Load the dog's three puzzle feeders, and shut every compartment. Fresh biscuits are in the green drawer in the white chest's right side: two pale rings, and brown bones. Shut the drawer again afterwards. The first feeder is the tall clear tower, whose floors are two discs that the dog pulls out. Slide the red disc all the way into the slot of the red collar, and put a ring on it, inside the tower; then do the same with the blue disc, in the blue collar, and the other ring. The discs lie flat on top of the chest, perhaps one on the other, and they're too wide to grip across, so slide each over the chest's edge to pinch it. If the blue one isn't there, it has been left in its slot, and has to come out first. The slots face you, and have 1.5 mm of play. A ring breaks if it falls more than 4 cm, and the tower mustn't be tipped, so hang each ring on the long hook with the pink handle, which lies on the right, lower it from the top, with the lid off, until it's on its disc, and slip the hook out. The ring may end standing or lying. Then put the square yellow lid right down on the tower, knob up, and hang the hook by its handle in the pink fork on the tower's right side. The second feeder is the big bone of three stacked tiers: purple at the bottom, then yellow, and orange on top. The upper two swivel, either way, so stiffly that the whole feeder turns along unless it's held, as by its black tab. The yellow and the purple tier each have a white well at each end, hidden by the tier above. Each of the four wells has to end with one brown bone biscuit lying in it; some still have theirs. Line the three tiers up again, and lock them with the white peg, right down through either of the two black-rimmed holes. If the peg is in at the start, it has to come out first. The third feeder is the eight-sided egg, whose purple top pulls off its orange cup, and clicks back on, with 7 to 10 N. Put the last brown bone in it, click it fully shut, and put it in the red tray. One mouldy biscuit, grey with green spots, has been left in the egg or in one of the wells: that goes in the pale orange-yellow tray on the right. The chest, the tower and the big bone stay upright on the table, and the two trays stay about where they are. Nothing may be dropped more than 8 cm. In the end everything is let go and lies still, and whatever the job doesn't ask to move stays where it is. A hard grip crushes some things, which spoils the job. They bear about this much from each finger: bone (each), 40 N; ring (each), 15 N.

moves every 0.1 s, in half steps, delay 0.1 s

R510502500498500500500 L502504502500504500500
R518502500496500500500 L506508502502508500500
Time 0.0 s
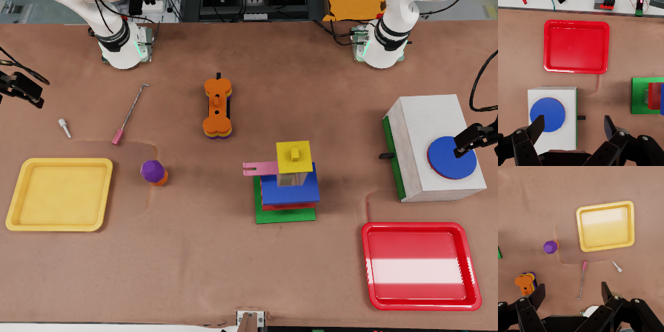C569 R379643341497600507401496511087e370596451 L625663319498600490400497496087e631598445

R542506502490498500500 L512520506502518498500
R562508501486498498500 L520530508504528498500
R594512507480498498500 L532546514506542496500
R616512517474500498500 L542556516506552496500
R644514524466500496500 L550568515508562496500
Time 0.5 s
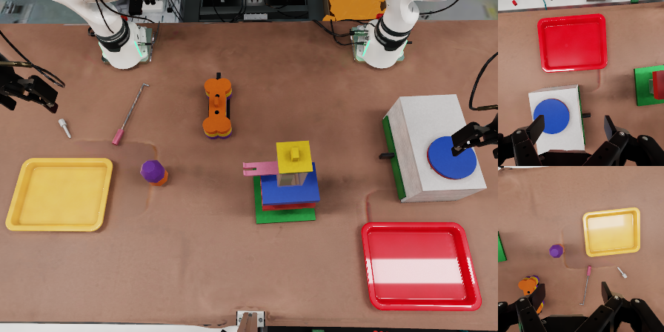C569 R394646337498600497400498508087e372596455 L628669321498600495402499518087e631598444

R662516532462498496500 L554576517508568498500
R670518536460498496462 L556580519508572498500
R668520536458498498462 L554580519508574500500
R662522530458498500463 L554580521508576502500
R656522524456498503479 L552578521508576502500
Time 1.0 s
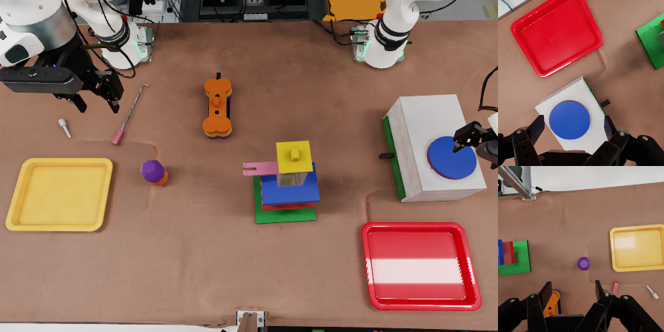C569 R430649340502596473400503504052e376594465 L638684325499600503420497560087e632599443

R656522520456498503500 L552578521508576504500
R658518516456498501500 L552578521508576504500
R658516514456498501500 L552578521508576506500
R662516510458498500500 L552578521508576506500
R668518504458498498500 L552578519508574508500
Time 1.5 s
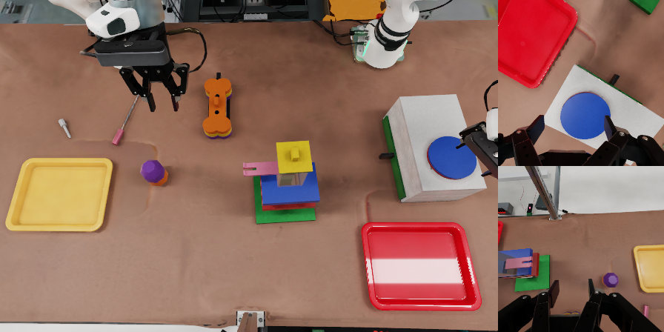C569 R458653343501587450400502500050e379595466 L646697329499600510453491588087e634600440

R676522496460496498500 L550578519508572508500
R682524492462496496500 L544580515508562508500
R690520488462494494500 L540582514506554508500
R696516486464494494500 L528580508504536506500
R698516484464496494500 L518576504502522504500
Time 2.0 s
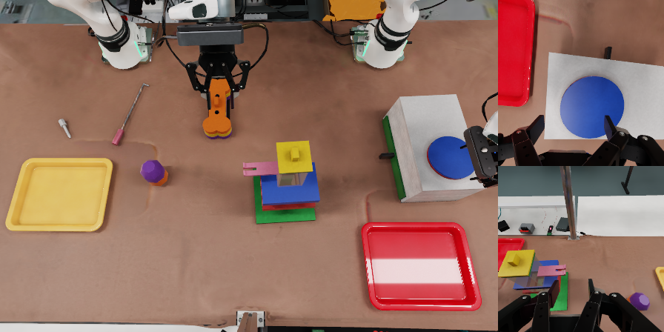C569 R490657346503569428400499496050e388599456 L654712332499599516490484598087e636603434

R694516484466498494500 L508564502500512502500
R692516482466500494500 L504554500498508500500
R660524460472500494500 L504540500
R627532439478502496500 L502532502
R579534419486502496500 L502518502
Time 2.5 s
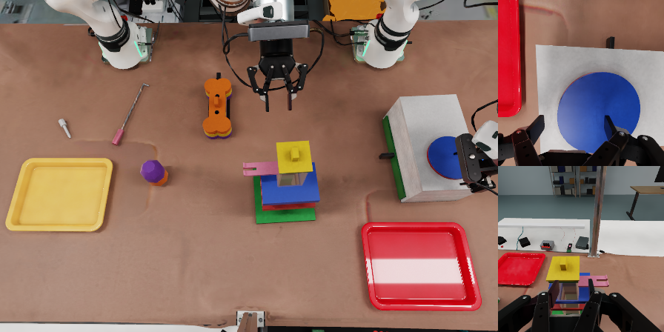C569 R523664343505553415400498493050e403611438 L655723332499599517494483598087e636605430

R543532407492504496500 L502510502
R521514430496504496500
R513496456496502496500
R516484482
R516478494496498498500
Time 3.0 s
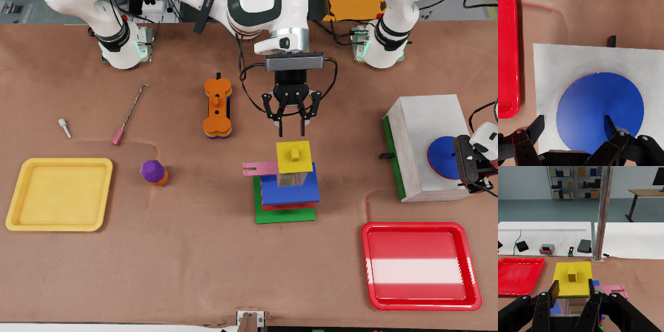C569 R525670333503552415400499495050e410619431 L655724332499599517494483598087e636605430

R514480498
R512484498
R508488496 L502498502
R506494496 L502496502
R502500496 L502496502
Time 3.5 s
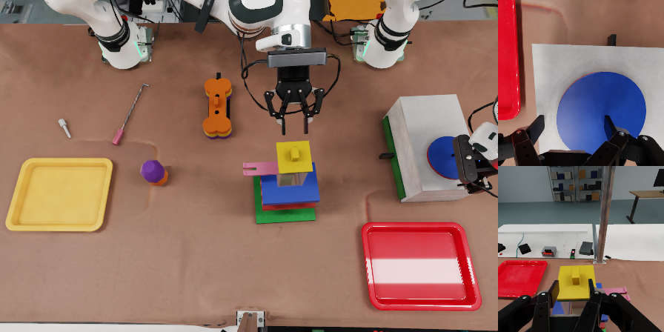C569 R526667334505551414400500495050e411619431 L655725332500599516495484599087e636605430

R502502496 L502496502
R500504498 L500496502
R500502498 L500496502
L498496502
L498496502
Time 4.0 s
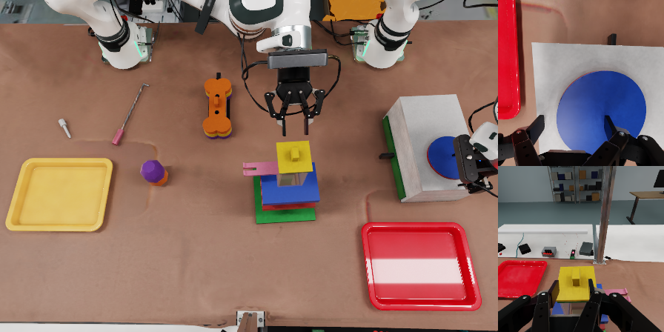C569 R527667333505551414400500494050e411620431 L655724332500599516495484599087e636605430

L498496502
L498496502
L498498504
hold
hold
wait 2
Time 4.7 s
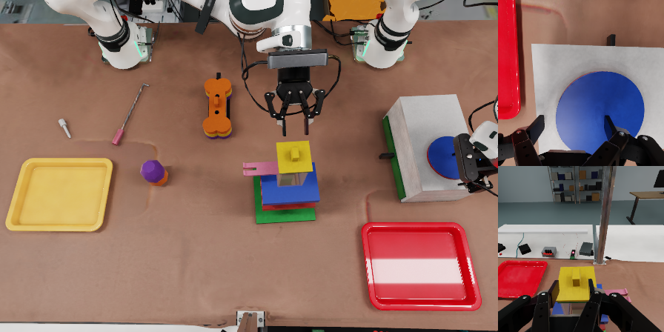C569 R527667333505551414400500494050e411620431 L655724333499599516495484599087e636605431

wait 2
R500508488 L498498504
R500514476 L496498512
R502524462 L496498518
R503532452 L496498522
R505532452 L498498524
R507530454 L498498526
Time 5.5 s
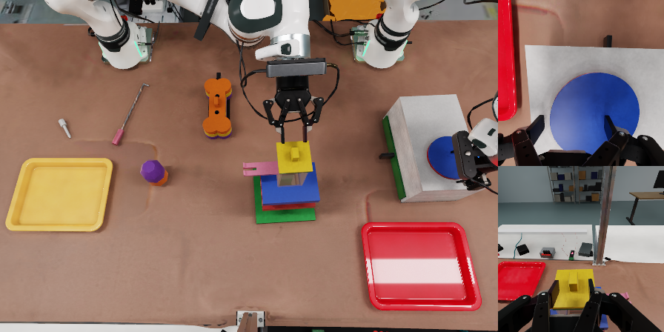C569 R526671326504550414400499495050e412622429 L654724336499599516496484599087e636603433

R508522464 L500498530
R508516474 L500498532
R508508484 L500498534
R506502492 L502498536
R506498496 L502498536
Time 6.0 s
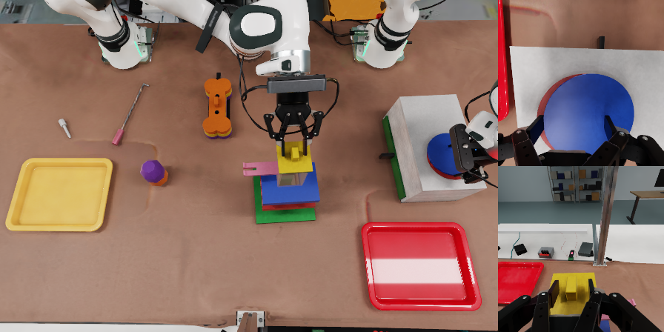C569 R526674323504551414400499495050e413626427 L653724341498599516495484599087e636601437

R504498498 L504498538
R504500498 L504498536
R504500498 L504498536
R504502498500500498460 L504498536
R504502498500500498460 L504498536
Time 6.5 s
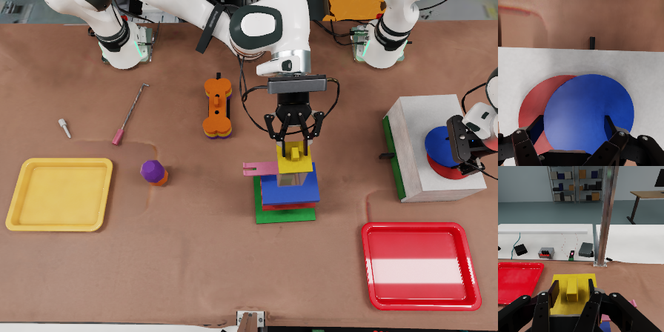C569 R527674322505550414400499494049e413626426 L653724347498599516495484599087e636599442

R502502500500500500460 L506498536
R500500500500500500468 L506496536
R500500502500500500483 L506496536
R500500502500500500483 L506496536
R500484502500500500483 L506496536
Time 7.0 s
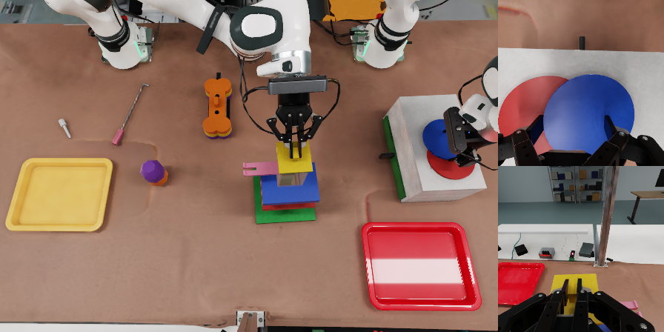C569 R527674322505550414400500494017e414626426 L652725354498599516496484599087e635598447

R500466502 L506496536
R494432500 L508494534
R488402500 L508494534
R436404495 L508494534
R378424493 L508494534
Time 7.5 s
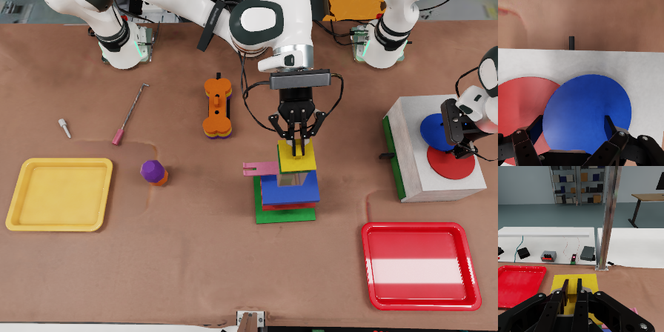C569 R528664321506549413400500493017e411623427 L652725360498599517496483599087e635596452

R322456492 L508494534
R284482494 L508494534
R260504503504502504490 L508492534
R250518513504506504490 L508492534
R254550521504508502490 L508492534
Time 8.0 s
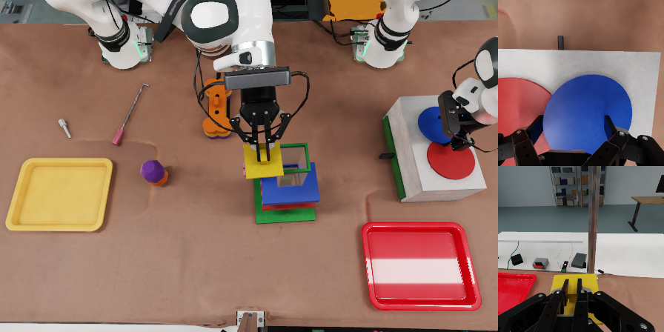C569 R500657312508548413400500490017e396611432 L652725366498599517496483598087e635595457

R264574523504510500490 L508492532
R300616526504510498490 L508492532
R334646526502508498490 L508492532
R384672529502508498490 L510492522
R424686527504506498490 L510492512
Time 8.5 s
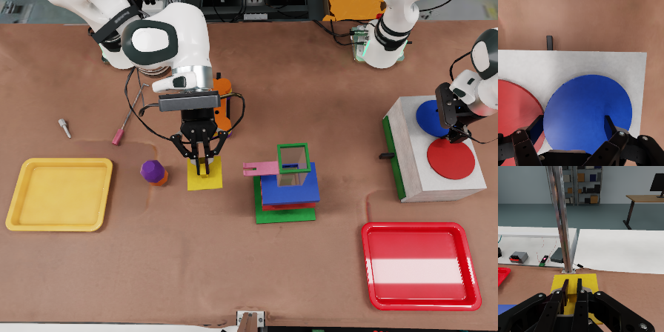C569 R469678312506549413400498492017e385603438 L651725372498599517496483598087e635595462

R456690523504506496490 L512492504
R474692514504506496490 L512492498
R482696506502508496490 L510480496
R486696502500508496490 L506468496
R488690500500508496490 L500446496
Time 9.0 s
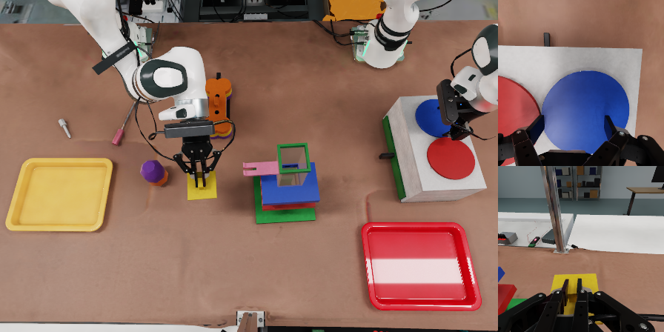C569 R464719315506551414400498492017e388612426 L653723373499599515496485599087e634594467

R488682496500506494490 L498426500
R490656492500506494490 L496414500
R490634488498506494490 L496410498
R492602488498506494490 L496434498
R492580490498506494490 L496460498
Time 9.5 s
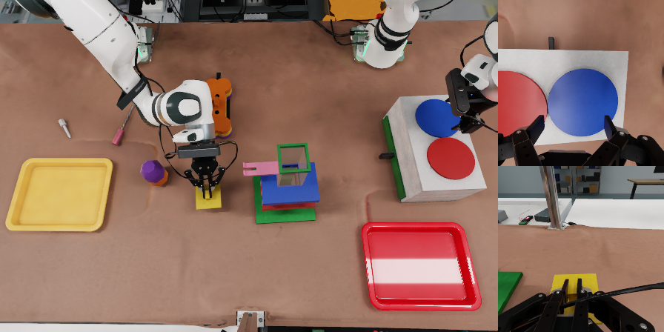C569 R464747316506551414400498492017e392625413 L653711373499599514496486599087e634594472

R492544492498506496490 L494482496
R490516492496506496490 L494494496506498500500
R488494492496506496490 L494496496506498500500
R488486494496504496490 L496496494
R486484496496504496490 L498498492
